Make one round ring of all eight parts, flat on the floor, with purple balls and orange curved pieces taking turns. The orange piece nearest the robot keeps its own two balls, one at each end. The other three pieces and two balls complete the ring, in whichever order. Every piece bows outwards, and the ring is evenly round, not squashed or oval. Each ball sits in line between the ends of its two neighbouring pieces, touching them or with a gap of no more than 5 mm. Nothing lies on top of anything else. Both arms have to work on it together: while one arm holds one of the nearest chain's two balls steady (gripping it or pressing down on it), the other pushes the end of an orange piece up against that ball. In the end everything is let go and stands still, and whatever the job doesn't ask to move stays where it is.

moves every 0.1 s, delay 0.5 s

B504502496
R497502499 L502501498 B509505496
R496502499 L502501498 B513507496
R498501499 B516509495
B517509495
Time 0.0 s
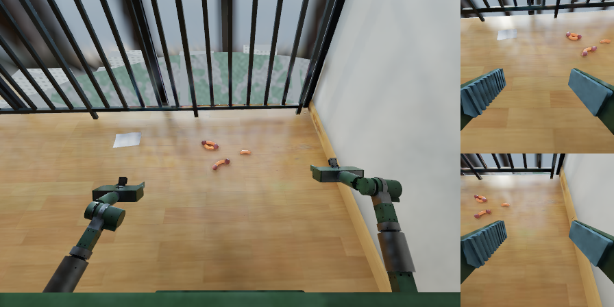C550 R598688387498569572600500503086e607651252 L397701373496569572600502503086e396653237 E500550

B517509495
B517509495
B517509495
B517509495
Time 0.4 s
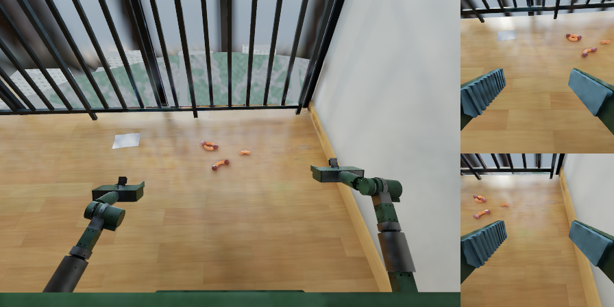C550 R598688387498569572600500503086e607651253 L396701375497569572600502502086e396653238 E500550

B517509495
B517509495
B517510495
B517510495
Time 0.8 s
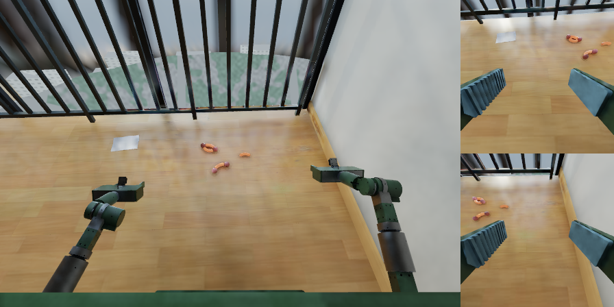C551 R595688388499569572600500502086e602651253 L393701377497569572600502501086e391653240 E500550

B517510495
B517509495
B517509495
B517509495
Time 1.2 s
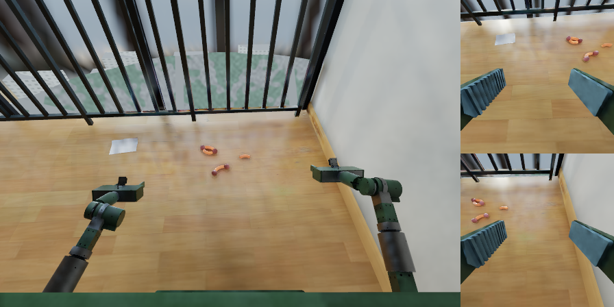C551 R596688382498569572600500503086e604651247 L394701370497569572600502502086e393653233 E500550

B517509495
B517509495
B517509495
B517509495
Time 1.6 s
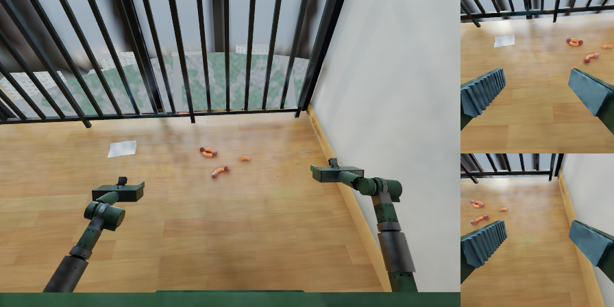C550 R597686389498569572600500502086e604650254 L395700378497569572600502502086e394651242 E500550

B517510495
B517510495
B517510495
B517509495
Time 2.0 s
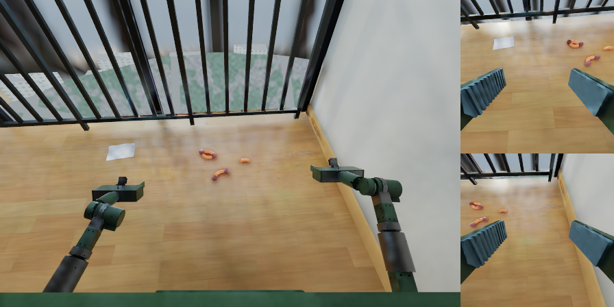C551 R593691382498569572600500502086e600655247 L391705371497569572600502502086e390656234 E500550

B517509495
B517509495
B517509495
B517509495
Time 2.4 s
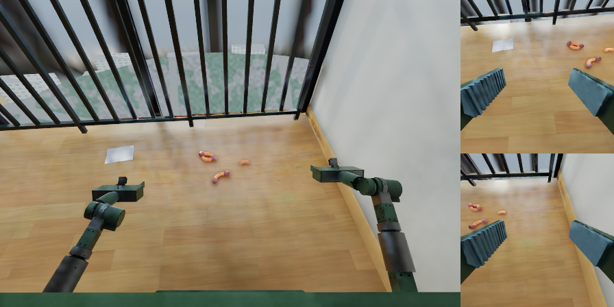C551 R598690385498569572600500503086e606653250 L396703372497569572600502502086e395655236 E500550

B517509495
B517510495
B517510495
B517510495
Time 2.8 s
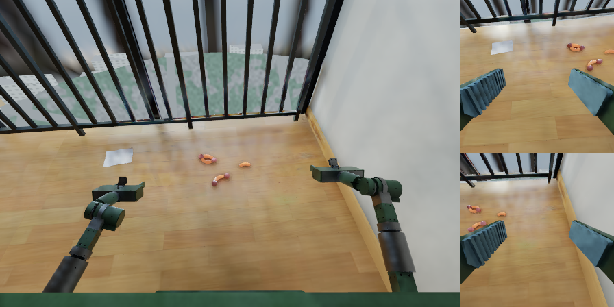C550 R598687385498569572600500503086e606651250 L396701373497569572600502502086e395652236 E500550

B517509495
B517509495
B517509494
B517509495
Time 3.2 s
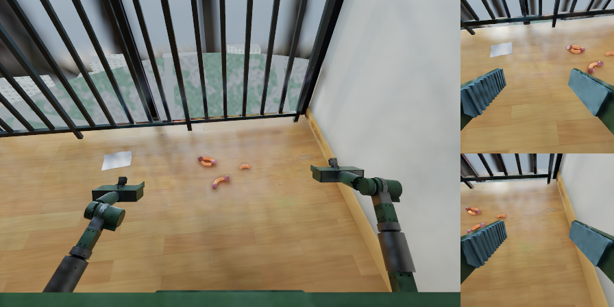C550 R596689388498569572600500503086e604653253 L394703376497569572600502502086e394655239 E500550

B517509495
B517509495
B517510495
B516510495
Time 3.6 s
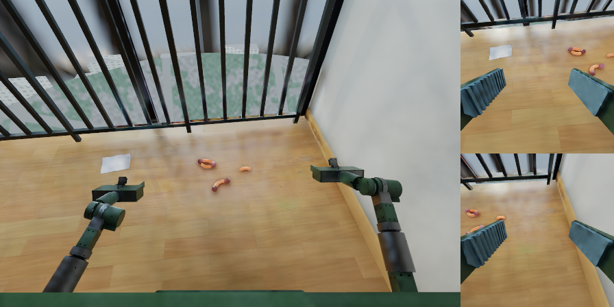C552 R597691382499569572600500502086e605654247 L396704371497569572600502501086e394656234 E500550

B516510495
B517509495
B517509495
B517509495
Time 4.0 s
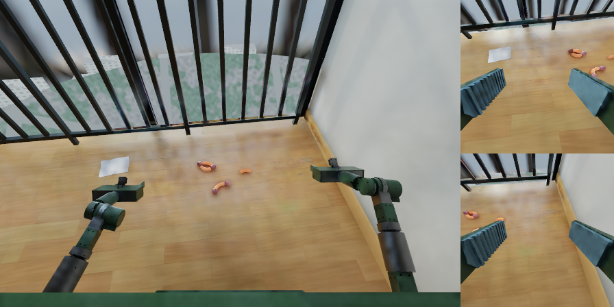C550 R596688389499569572600500502086e604652254 L395702378497569572600502502086e393653241 E500550

B517509494
B517509495
B517509495
B517510495
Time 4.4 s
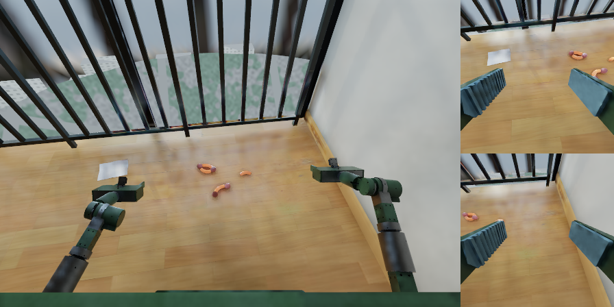C551 R598688387498569572600500503086e606651252 L396702374497569572600502503086e396653237 E500550

B517510495
B517510495
B517509495
B517509495
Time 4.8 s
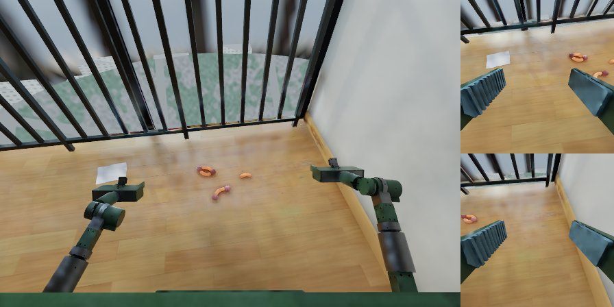C551 R600687383498569572600500503086e609651248 L399701370497569572600502502086e398653234 E500550

B517509495
B517509494
B516509494
B516510495
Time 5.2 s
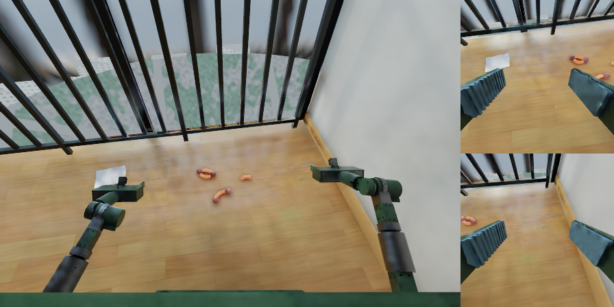C551 R596688385499569572600500501086e602652250 L394702376498569572600502501086e391654240 E500550

B516510495
B517510495
B517509495
B517509495
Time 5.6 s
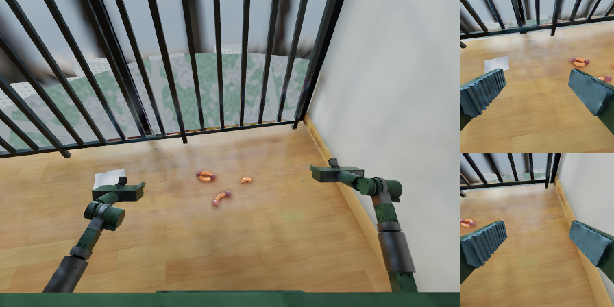C551 R597689384498569572600500503086e605652249 L395702371496569572600502503086e395654234 E500550

B517509495
B517509495
B517509495
B517510495
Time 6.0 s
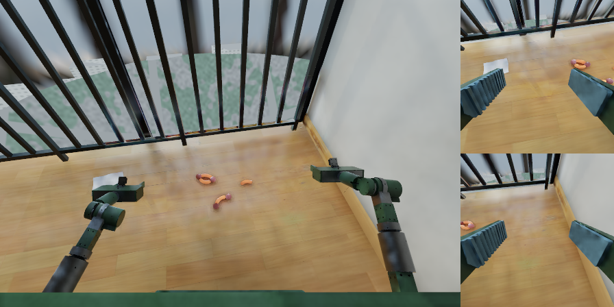C550 R597687384498569572600500503086e605651249 L396701372497569572600502502086e395652236 E500550

B517510495
B517510495
B517509495
B517509495
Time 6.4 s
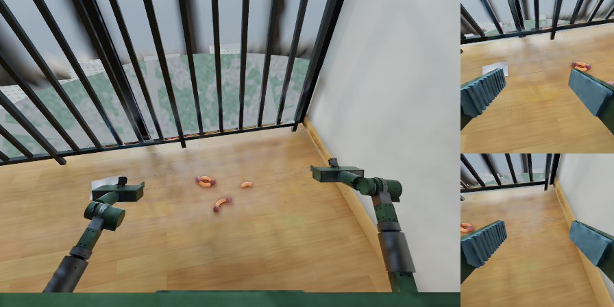C551 R601692385498569572600500502086e609656250 L399706373497569572600502502086e398658236 E500550

B517509495
B517509495
B517510495
B517510495
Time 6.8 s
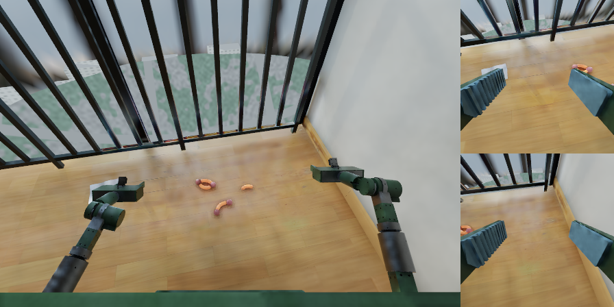C551 R596690378499569572600500502086e604654243 L395704368497569572600502501086e393655231 E500550

B517510494
B517509494
B517509495
B516509495
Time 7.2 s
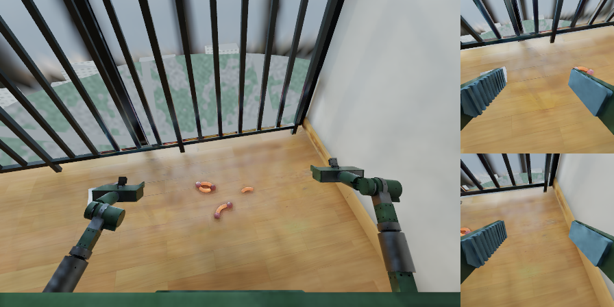C550 R599685389498569572600500503086e607649254 L397699377497569572600502502086e396650241 E500550

B516509495
B516510495
B517509495
B517510495
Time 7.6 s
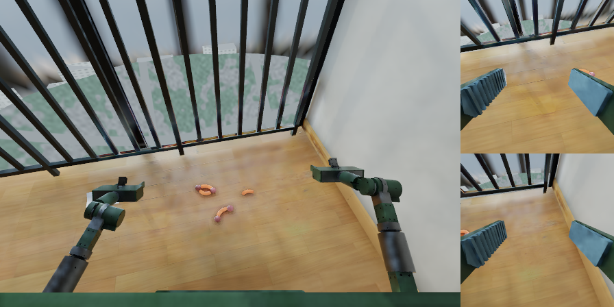C551 R599688386498569572600500503086e607652251 L397702374497569572600502502086e396653237 E500550

B517509495
B517509495
B517509495
B517509495
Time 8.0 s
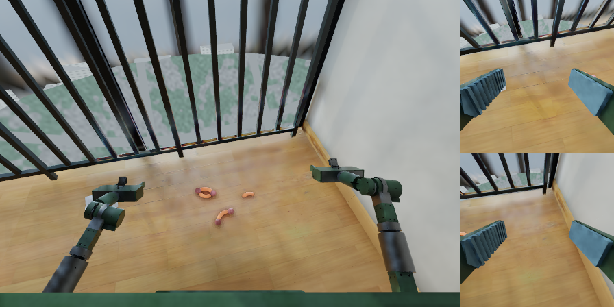C551 R598693384498569572600500503086e606656249 L396707371497569572600502502086e396658235 E500550

B517510495
B517510495
B516510495
B516510495
